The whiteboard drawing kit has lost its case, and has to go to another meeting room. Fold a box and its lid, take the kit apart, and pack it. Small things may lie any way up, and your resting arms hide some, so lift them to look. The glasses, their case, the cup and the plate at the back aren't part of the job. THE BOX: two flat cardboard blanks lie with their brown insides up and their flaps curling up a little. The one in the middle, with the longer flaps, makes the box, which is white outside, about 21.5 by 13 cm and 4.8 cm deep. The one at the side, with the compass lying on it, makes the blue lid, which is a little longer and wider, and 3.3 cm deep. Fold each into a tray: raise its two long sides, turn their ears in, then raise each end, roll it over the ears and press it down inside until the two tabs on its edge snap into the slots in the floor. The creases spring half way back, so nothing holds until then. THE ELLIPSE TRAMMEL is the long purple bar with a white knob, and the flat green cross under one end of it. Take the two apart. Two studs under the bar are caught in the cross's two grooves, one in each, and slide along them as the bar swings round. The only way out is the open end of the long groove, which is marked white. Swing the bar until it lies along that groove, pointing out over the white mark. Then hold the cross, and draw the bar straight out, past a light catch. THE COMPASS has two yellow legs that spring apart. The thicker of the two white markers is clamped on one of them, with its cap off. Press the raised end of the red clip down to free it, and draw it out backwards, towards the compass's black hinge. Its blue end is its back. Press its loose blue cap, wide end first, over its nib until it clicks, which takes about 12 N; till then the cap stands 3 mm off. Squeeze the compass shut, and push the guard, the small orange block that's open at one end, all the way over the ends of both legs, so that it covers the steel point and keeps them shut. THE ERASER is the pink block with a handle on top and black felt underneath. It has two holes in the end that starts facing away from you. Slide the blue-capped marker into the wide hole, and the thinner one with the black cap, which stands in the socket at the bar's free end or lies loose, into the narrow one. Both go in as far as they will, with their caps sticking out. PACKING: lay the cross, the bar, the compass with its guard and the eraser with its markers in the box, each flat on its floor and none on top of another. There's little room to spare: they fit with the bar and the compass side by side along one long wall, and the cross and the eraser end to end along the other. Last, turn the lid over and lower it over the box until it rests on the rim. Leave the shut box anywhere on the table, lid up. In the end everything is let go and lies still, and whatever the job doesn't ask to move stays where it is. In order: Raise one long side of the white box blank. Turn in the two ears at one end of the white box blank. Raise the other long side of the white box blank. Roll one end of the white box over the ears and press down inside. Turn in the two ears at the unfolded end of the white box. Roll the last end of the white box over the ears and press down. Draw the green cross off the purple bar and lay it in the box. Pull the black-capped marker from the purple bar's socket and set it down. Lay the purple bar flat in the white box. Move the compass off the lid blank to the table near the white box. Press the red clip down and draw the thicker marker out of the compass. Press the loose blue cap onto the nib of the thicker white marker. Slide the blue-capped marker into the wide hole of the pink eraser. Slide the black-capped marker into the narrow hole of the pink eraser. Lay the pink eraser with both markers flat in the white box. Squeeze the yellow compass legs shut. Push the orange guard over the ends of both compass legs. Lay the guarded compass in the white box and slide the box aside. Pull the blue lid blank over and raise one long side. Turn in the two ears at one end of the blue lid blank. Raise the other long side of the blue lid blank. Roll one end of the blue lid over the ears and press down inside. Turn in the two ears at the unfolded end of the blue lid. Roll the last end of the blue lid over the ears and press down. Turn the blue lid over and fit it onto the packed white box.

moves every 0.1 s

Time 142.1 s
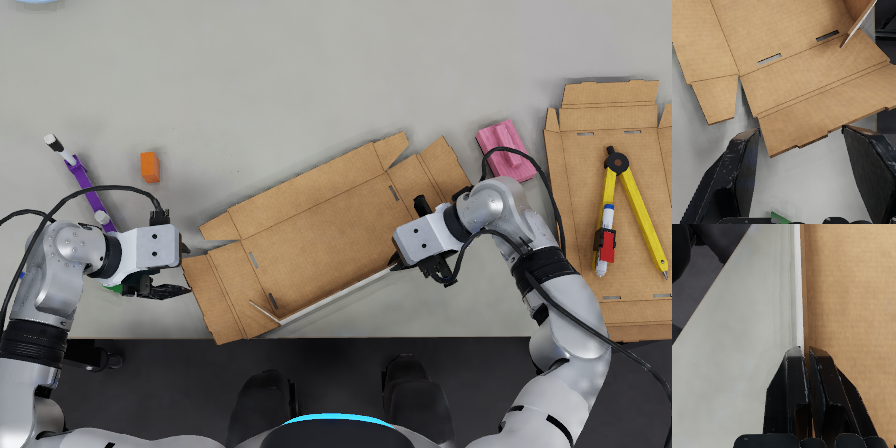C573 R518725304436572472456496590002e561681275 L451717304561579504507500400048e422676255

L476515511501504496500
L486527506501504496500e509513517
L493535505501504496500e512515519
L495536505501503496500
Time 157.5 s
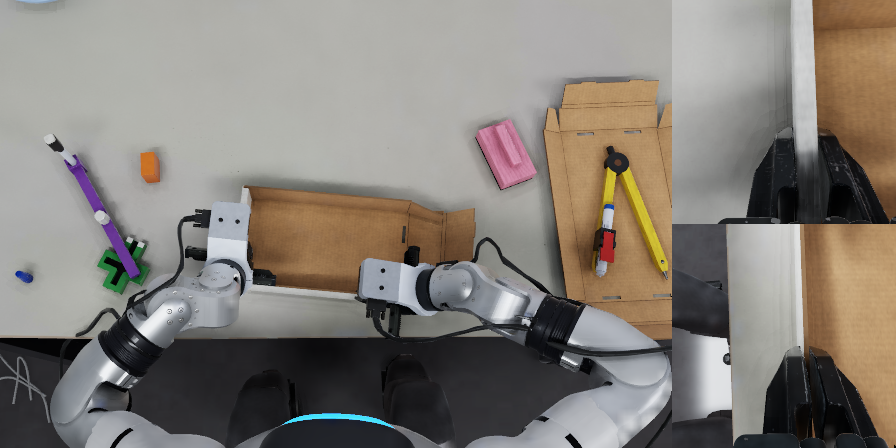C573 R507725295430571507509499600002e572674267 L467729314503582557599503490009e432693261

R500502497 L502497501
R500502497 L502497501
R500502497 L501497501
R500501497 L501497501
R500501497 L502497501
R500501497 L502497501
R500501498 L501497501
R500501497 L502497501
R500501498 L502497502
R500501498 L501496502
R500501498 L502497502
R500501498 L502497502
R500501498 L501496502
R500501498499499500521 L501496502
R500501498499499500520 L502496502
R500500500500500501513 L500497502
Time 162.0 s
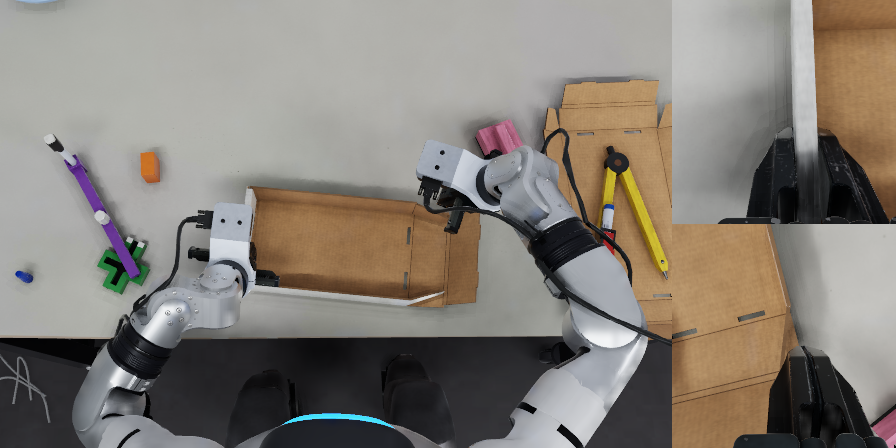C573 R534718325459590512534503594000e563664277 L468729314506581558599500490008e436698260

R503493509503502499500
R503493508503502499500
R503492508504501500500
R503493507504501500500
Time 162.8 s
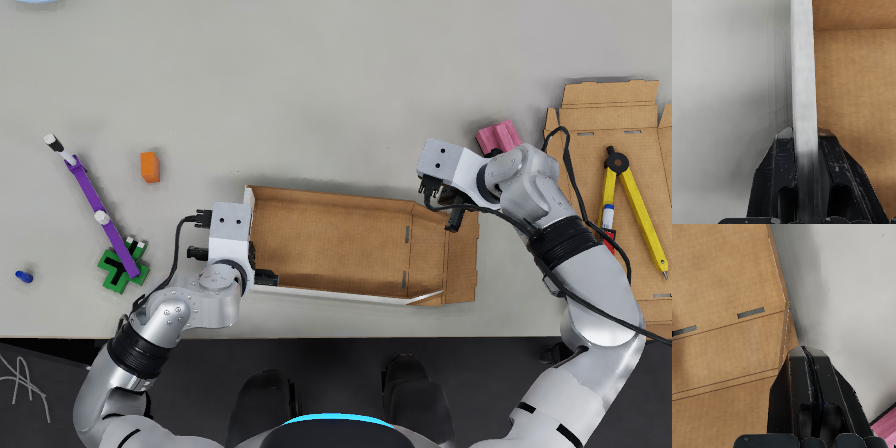C573 R534717325459591512534503594000e563664278 L468729314505581558599501490008e436698260

R503493507504501499500
R502493507504501500500
R503493507504502500500
R503493508504502500500
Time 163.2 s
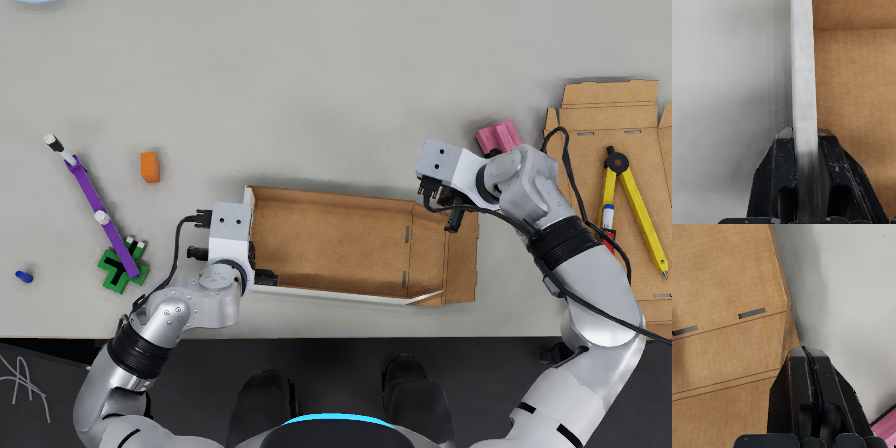C573 R534717325459591512533503594000e563664277 L468729314505581558599501490008e436698260

R503493507503502500500
R503493508503502500500
R503493507503502500500
R503493508504502500500
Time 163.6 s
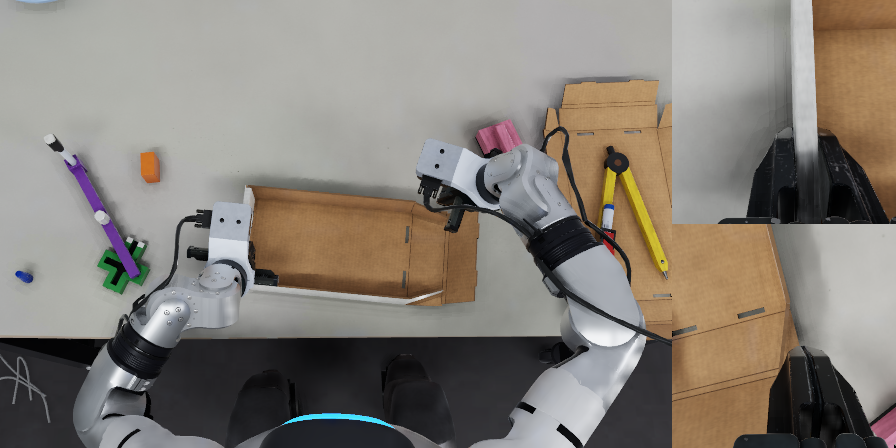C573 R534718325459591512534503594000e563664278 L468729314505581558599501490008e436698260

R503493508504502500500
R503493507503502500500
R503493507503502500500
R503493507503502500500
R503493508504502500500
R503493508504501500500
R502493507504501500500
R503493507503501500500
R503493507503502500500
R503493508504502500500
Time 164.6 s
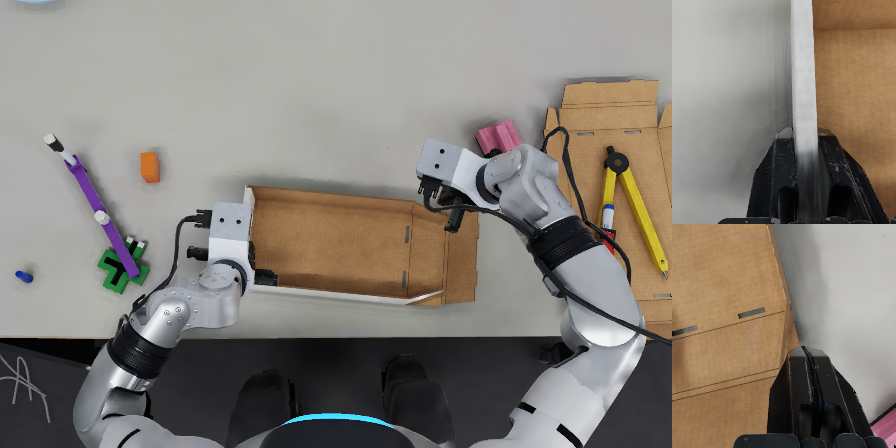C573 R534717325459591512534503594000e563664278 L468729314505581558599501490008e436698260

R503493508504502500500
R503493507503502500500
R503502508503502500500
R503511509503502500500
R503517510504502500500
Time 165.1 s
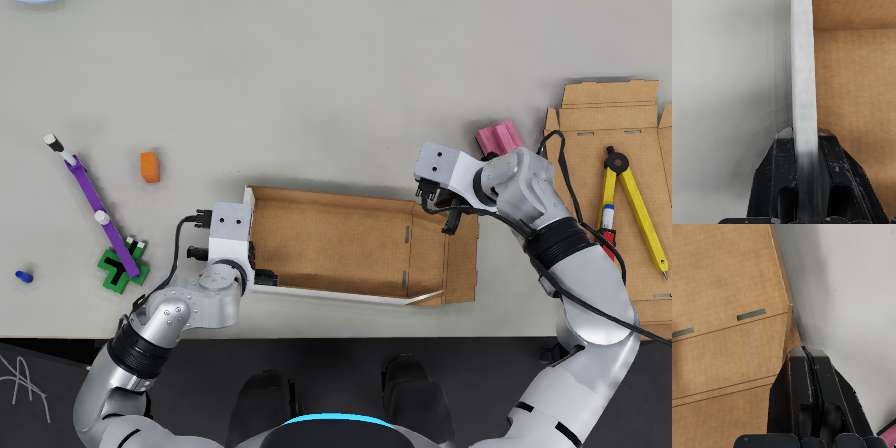C573 R534721325459590511534504594000e563666278 L468729314505581558599501490008e436698260

R504518511504503499500
R502510503504503499500
R500504494504502499500
R496497487503501500500
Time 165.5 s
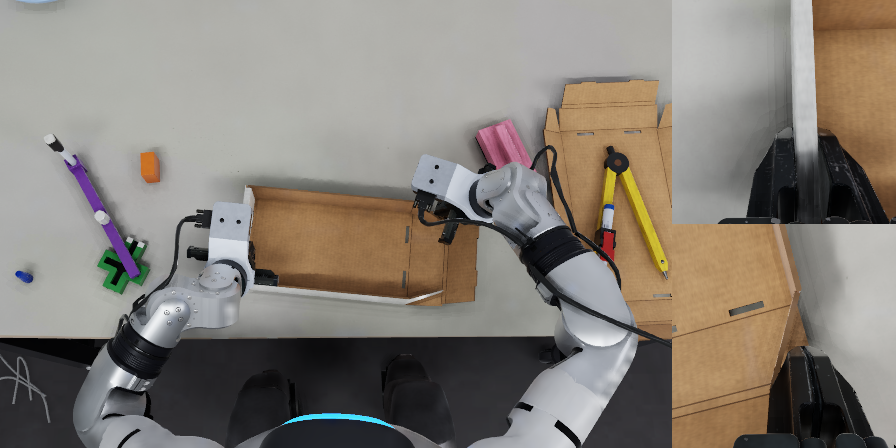C573 R534727323461591513535502594000e563669277 L468729314505581558599501490008e436698260

R489493485503501501500
R487488485503502501500
R487485484503502501500
R495478480
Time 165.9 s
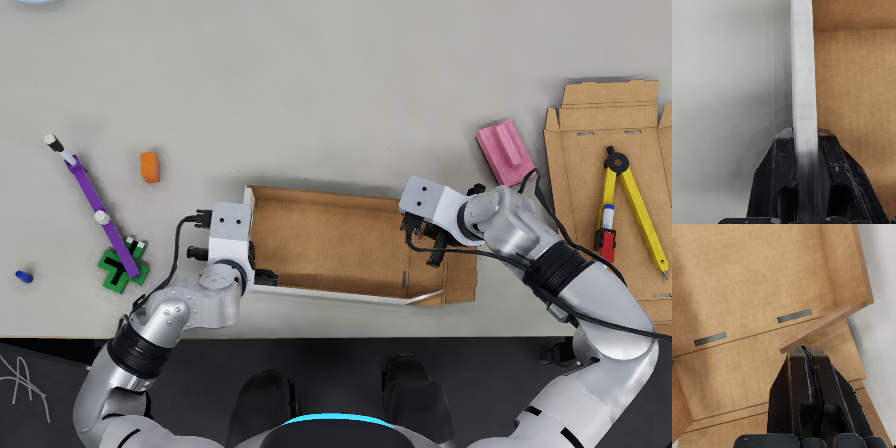C573 R530725315461591513535502594000e568667273 L468729314505581558599501490008e436698260

R502472477
R504475471
R501481467
R499487475
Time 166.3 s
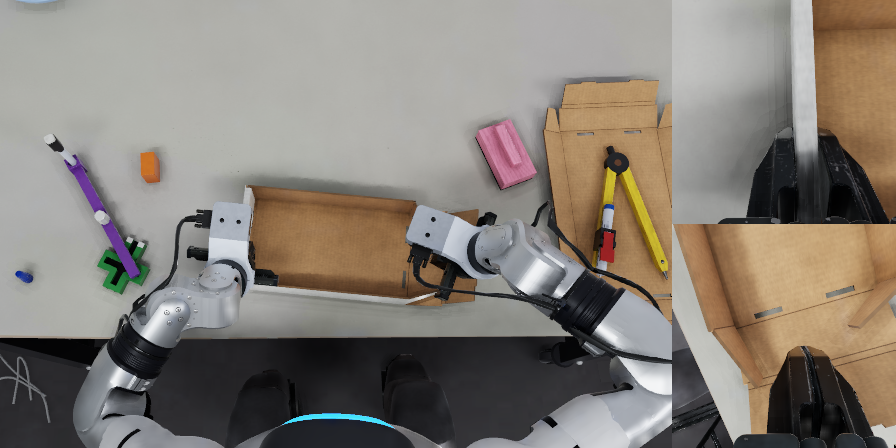C573 R531719305461591514536501593000e574662267 L468729314505581558599501490008e436698260

R498492474
R499495471
R501496470
R499502476
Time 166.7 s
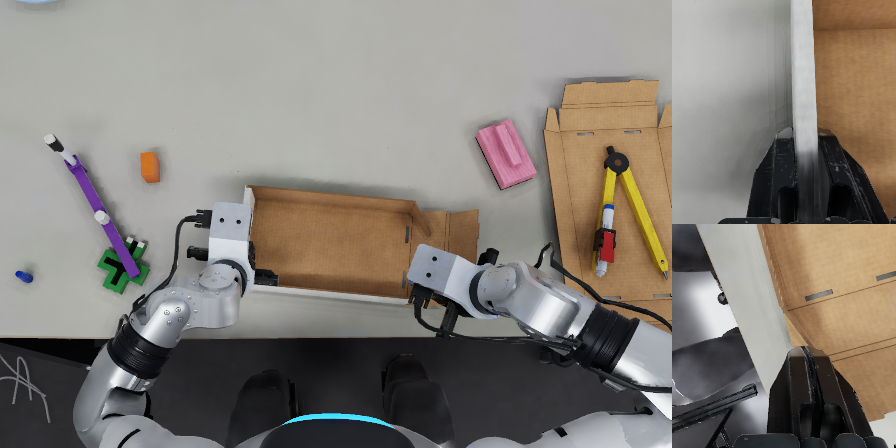C573 R531718292460591514536501593000e577660260 L468729314505581558599501490008e436698260

R499509481
R499516492
R501519501
R501516514e498516505
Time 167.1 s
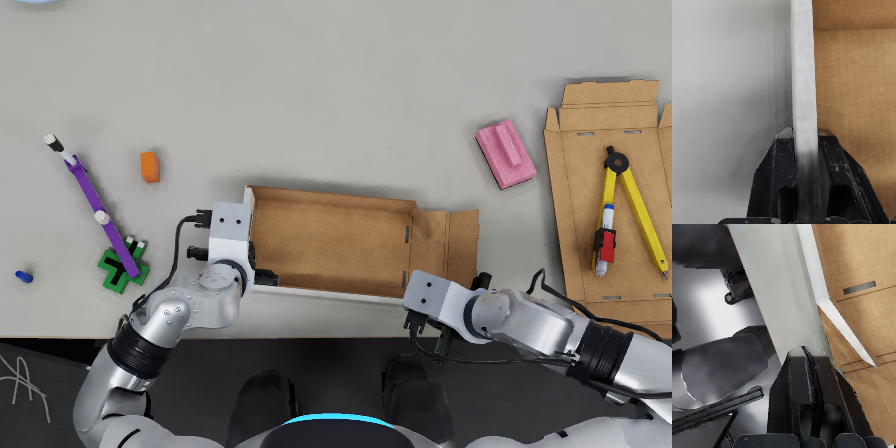C573 R529724287459590513535503594000e578663258 L468729314505581558599501490008e436698260

R503511522503502500500e497515507
R501503527503502499500
R501498527504502499500
R500496523503502499500
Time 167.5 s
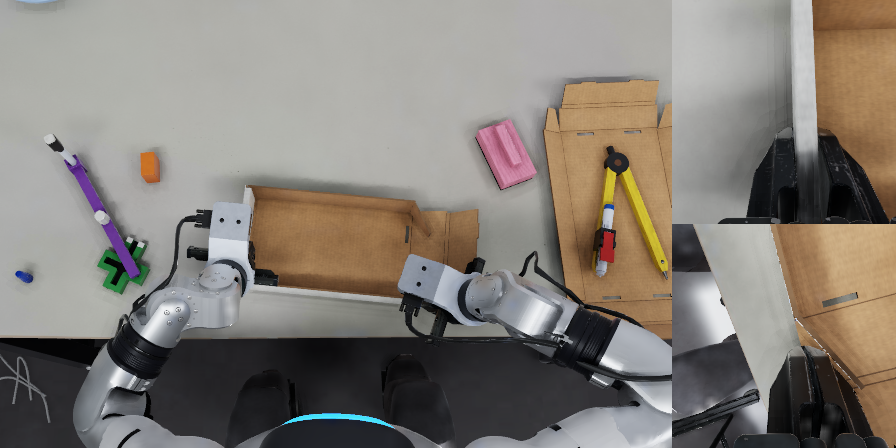C573 R528726293459590512534503594000e577667262 L468729314505581558599501490008e436698260

R503496517503502499500
R501496515503502499500
R499496514503502499500
R498496514503502500500
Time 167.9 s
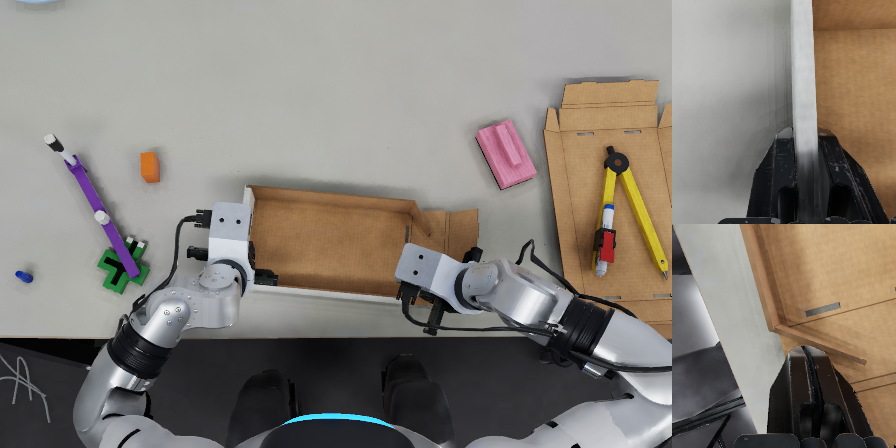C573 R527726296459590512534503594000e575667264 L468729314505581558599501490008e436698260

R498495514503502500500
R498494514503502500500
R497494514503502500500
R499495511503502500500
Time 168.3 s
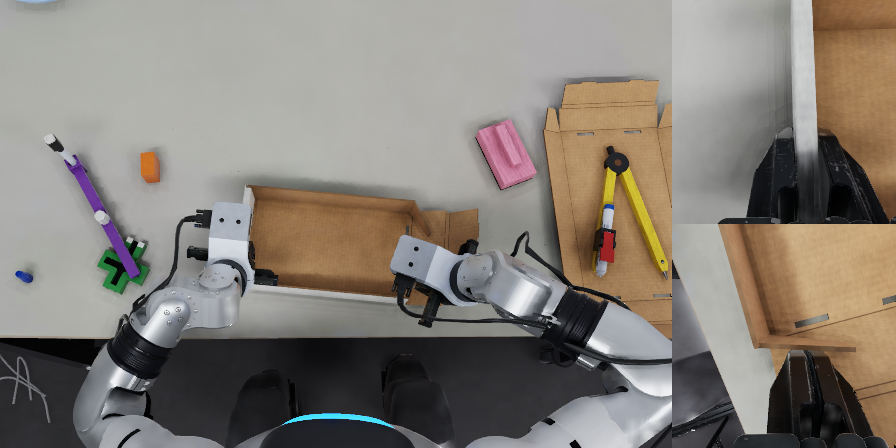C573 R526726298460591513535502594000e574668266 L468729314505581558599501490008e436698260

R501496509503502500500
R501496508503502500500
R501496508503502500500
R501496507503502500500
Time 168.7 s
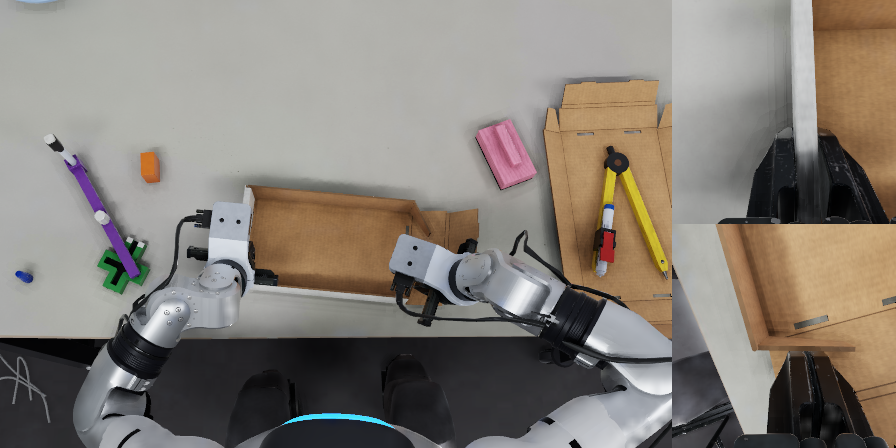C573 R526726298460591513535502594000e574668266 L468729314505581558599501490008e436698260

R501495507503501500500
R501495507503501501500
R501495507503501501500
R501495507503501501500
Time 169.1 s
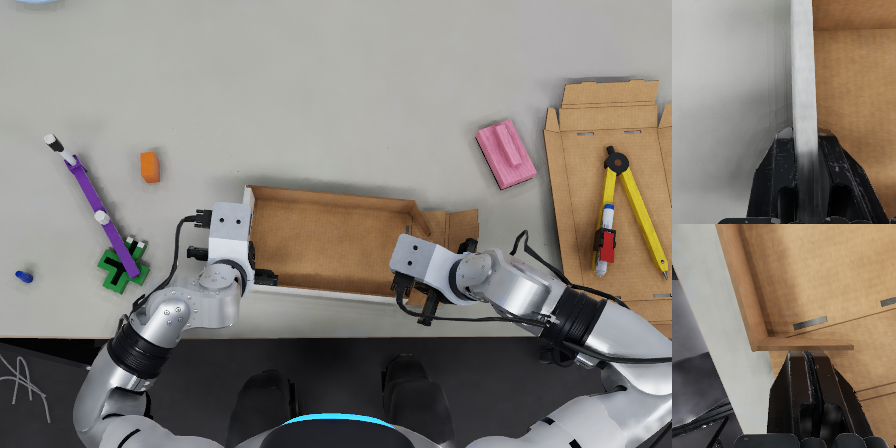C573 R526725298459590513535502594000e574668266 L468729314505581558599501490008e436698260

R501496508503502500500
R502496508503502500500
R502496508503502500500
R502496507503502500500
R502496508503502500500
R502496507503502500500
R502496507503502500500
R501496507503502500500
R501496507503501500500
R501495507
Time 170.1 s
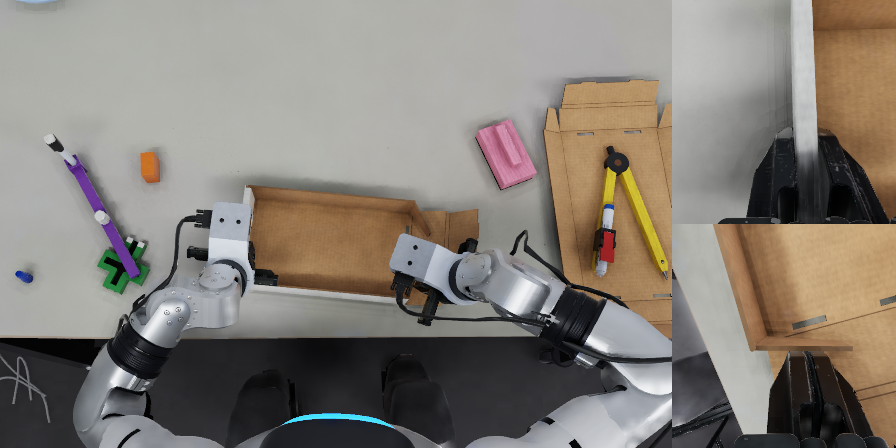C573 R526726299460591513535502594000e574668266 L468729314505581558599501490008e436698260

R501495507
R501496507503501500500
R501496507503502500500
R501496508503502500500
R501496507503501500500
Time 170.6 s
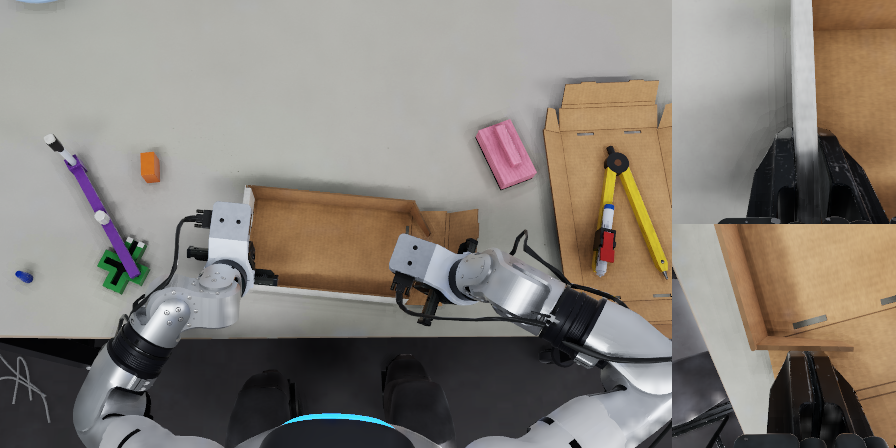C573 R526726298460591513535502594000e574668266 L468729314505581558599501490008e436698260

R501495507503501501500
R501495507503501501500
R507495495503494502500
R512496482504486503500
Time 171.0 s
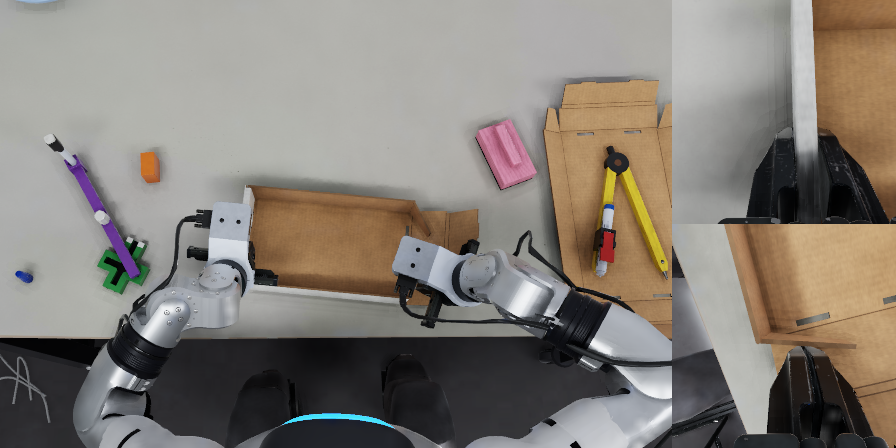C573 R528725296458590511531503595000e575667264 L468729314505581558599501490008e436698260

R517497473504481504500
R517498471504479506500
R524501482505486508500
R530505492505492511500
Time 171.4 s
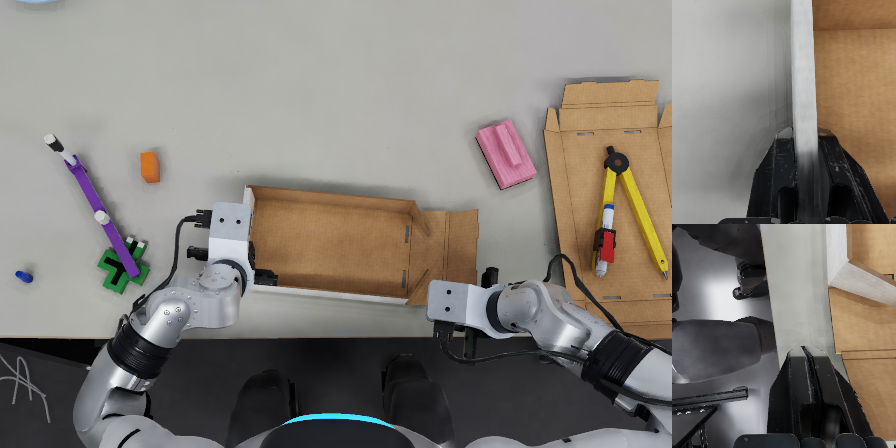C573 R534726286451587504513503599000e580663254 L468729314505581558599501490008e436698260

R531506501504497510500
R532506511505499511500
R534507518504500512500
R526506531504501510500
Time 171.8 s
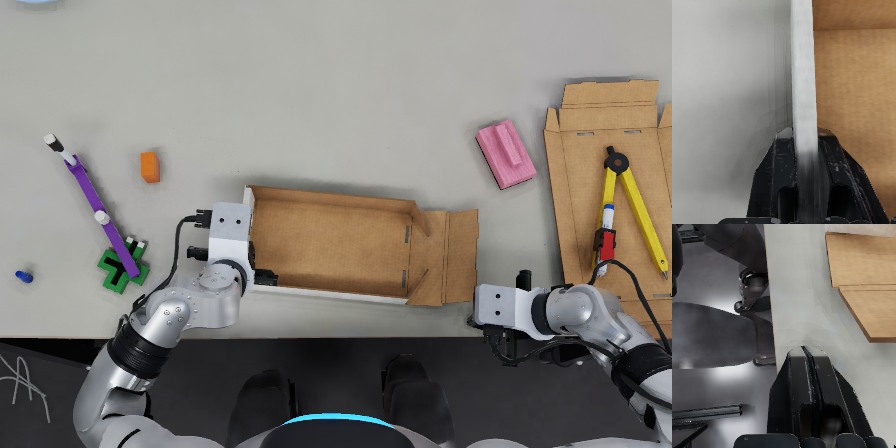C573 R545730287438578503508503600000e581666251 L468729314505581558599501490008e436698260

R514502540504502507500
R503497540504503504500
R498495535503504503500
R492493527503504501500
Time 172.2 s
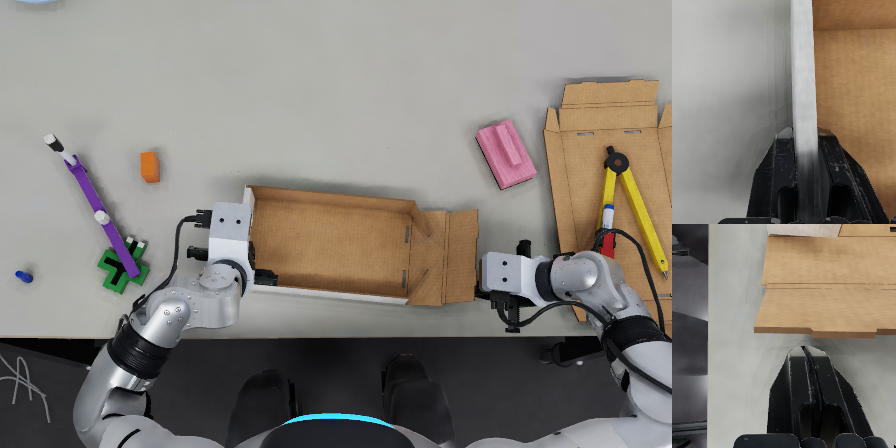C573 R544731298433574503507502600000e578673257 L468729314505581558599501490008e436698260

R489493523502504500500
R486491521502504500500
R483491520502504501500
R484487517503510501500
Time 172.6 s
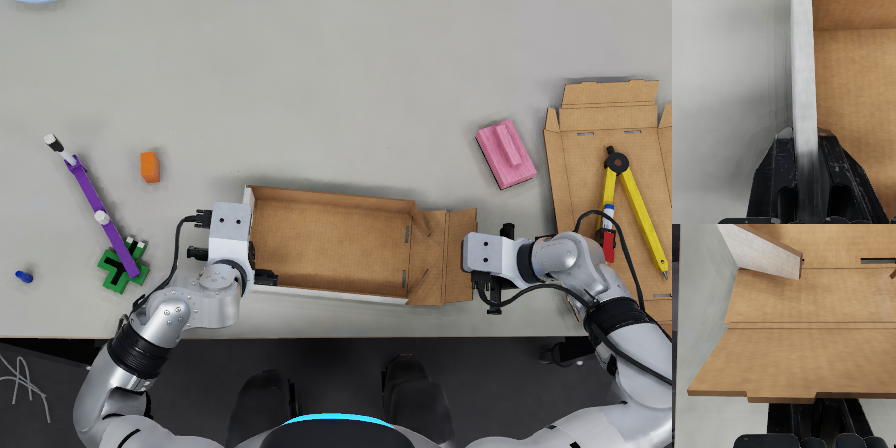C573 R539730303433574505509502600000e576673261 L468729314505581558599501490008e436698260

R484482514503516501500
R483480511502520501500
R482481510502522501500
R482484508502524501500e505495492
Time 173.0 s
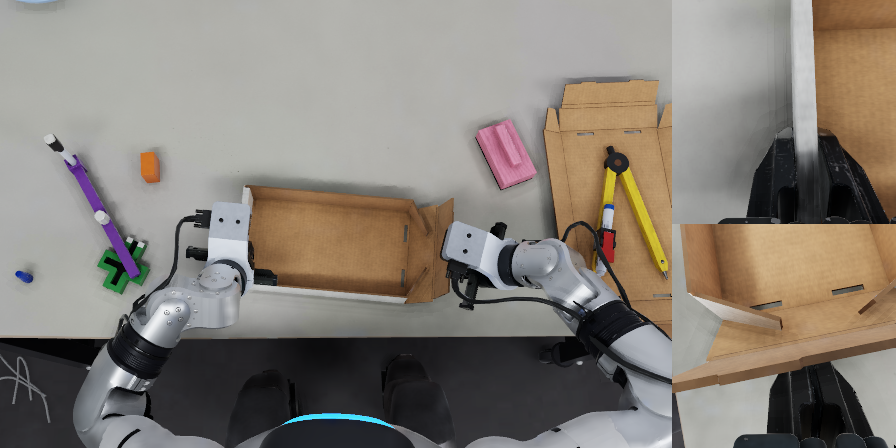C573 R533726305436575517528502596000e577670260 L468729314504581558600502490008e436698260

R482485506502524501500e503498494
R486484507498522504525
R493485507494519507525
R499487507490517510517
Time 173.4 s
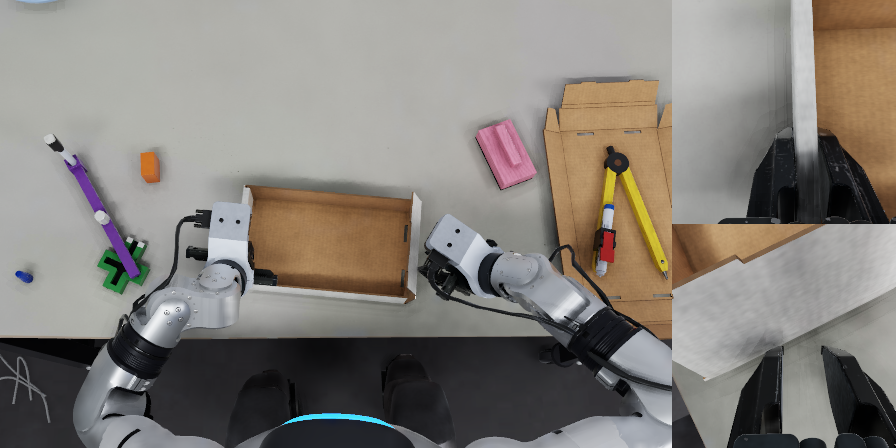C573 R528723306440574530553509584023e578670258 L468729314504581558599502490008e436698260

R500487507489516511500
R503488508487515512500
R503487509487515512500
R503487509487515512500
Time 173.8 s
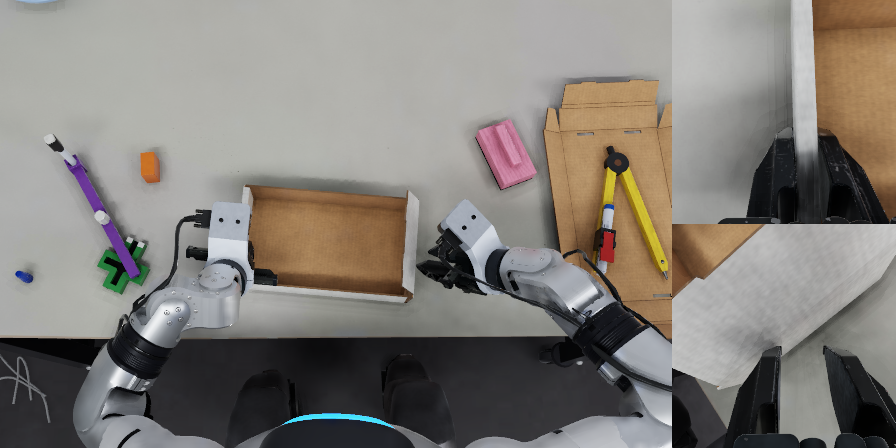C573 R529721306435571528564530571024e578670258 L468729314504581558600502490008e436698260

R502487509488515512500
R502487509488515513500
R503487509488515512500
R503488509488515512513
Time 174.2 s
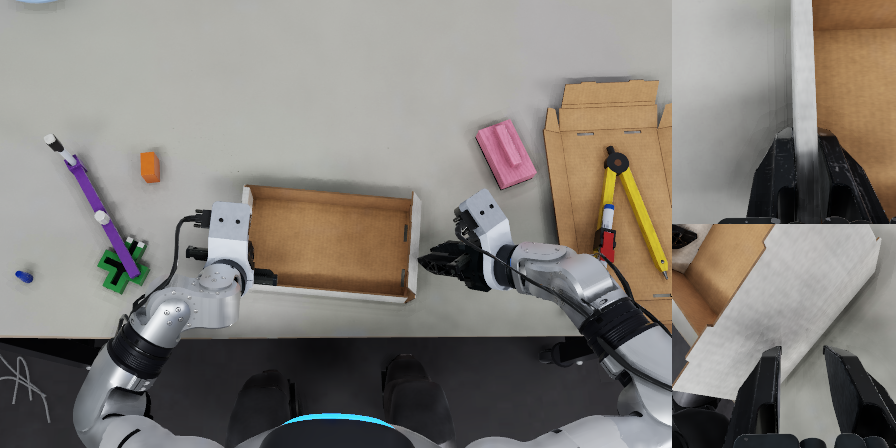C573 R529718307430566527568550553027e578670259 L468729314504581558600502490008e436698260

R503489508488516512513
R500491508492518513507
R499494506496520513500
R497495507499522512500e506515481
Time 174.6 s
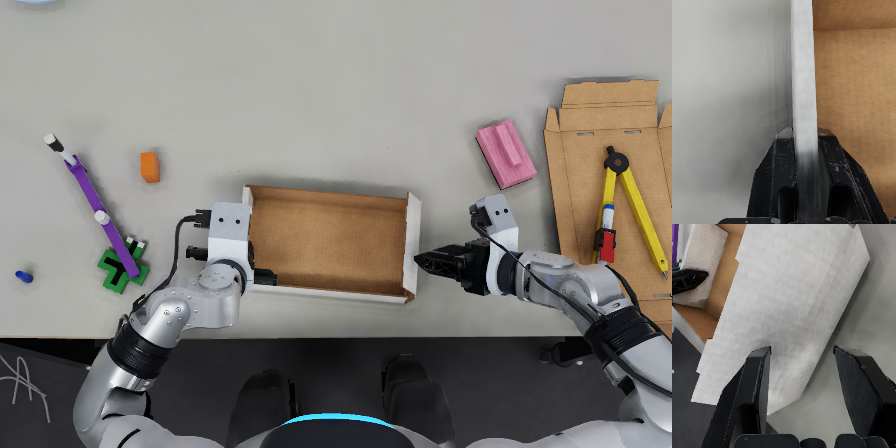C573 R528718307427559534568566532037e578672256 L468729314504581558600502490008e436698260

R496494508501522511500e504522478
R496491510502521511500
R498489511503521511500
R497490511504520504506
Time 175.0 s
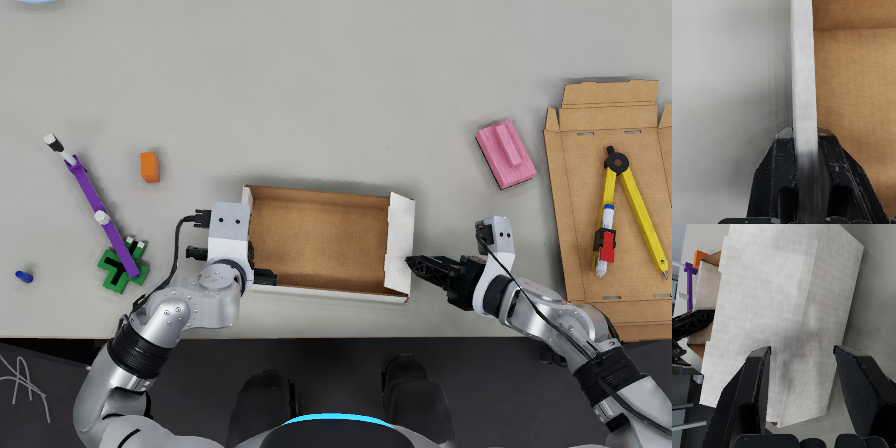C573 R525720307430550551564576514038e578682247 L468729314504581558600502491008e436698260

R496491511504519497506
R495493509503515490500
R496497505502512488500
R497500503501509487500e491515502
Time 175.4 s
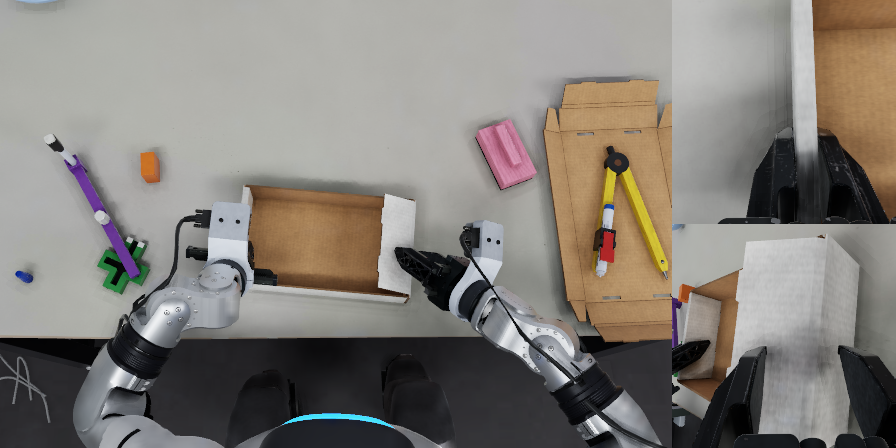C573 R522719309444554563572569505042e575689245 L468729314504581558600502490008e436698260

R496502501500508487500e488516504
R497502501500507486500
R498502501500507485500
R499502500500506489500
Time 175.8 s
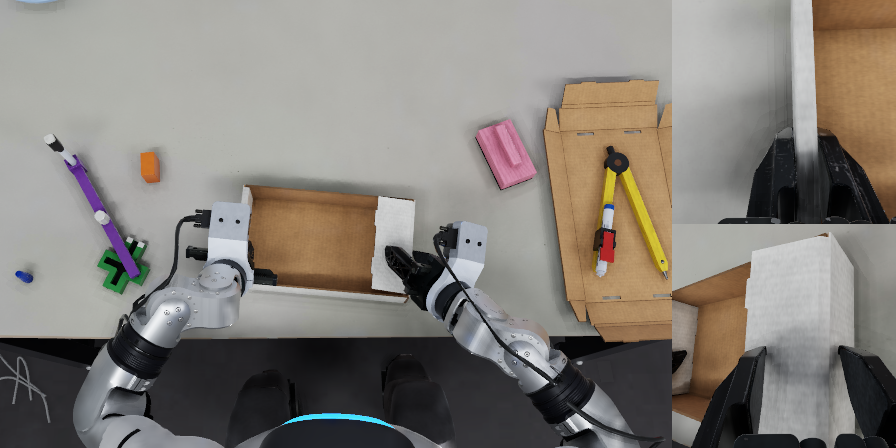C573 R520719309458562566582558498043e572694247 L467729314504581558600502490008e436698260

R500501500500503494500
R501501499500501497500
Re497503499
hold
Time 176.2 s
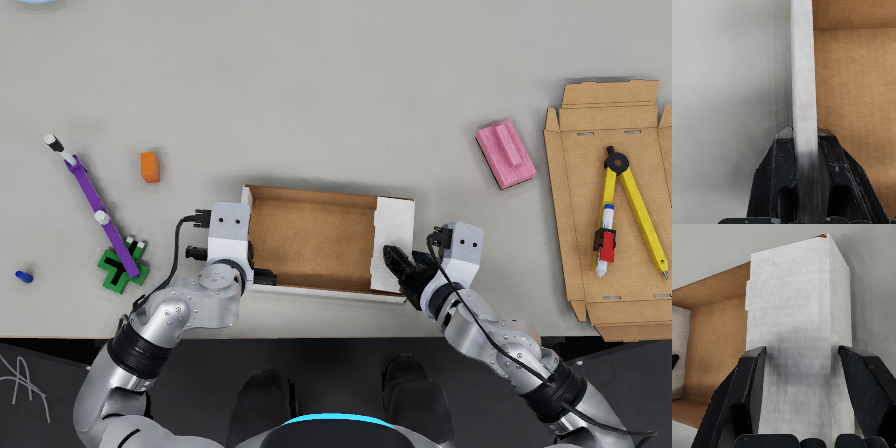C573 R520719309461563567583555497043e571695248 L467729314504581558600502490008e436698260

hold
hold
hold
R501502499499502494493
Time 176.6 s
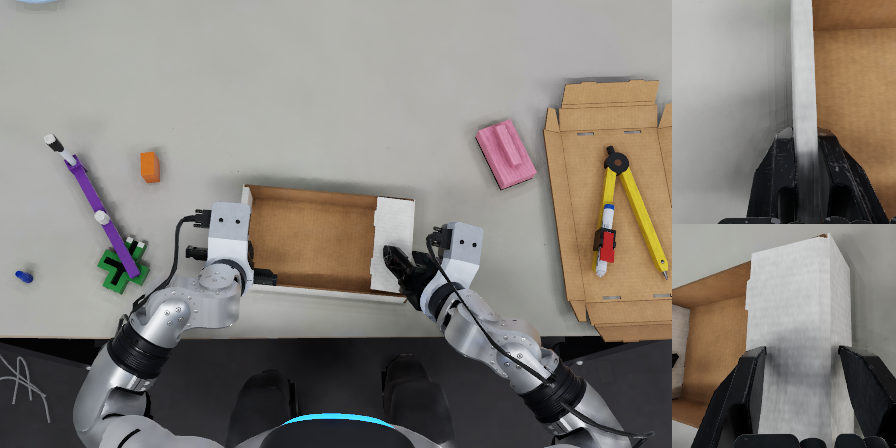C573 R520719309462564567584554496042e570696248 L468729314504581558600502490008e436698260

R501504499498503488493
R500505499498503484500
R500505498498503484500
R502509498499503483493
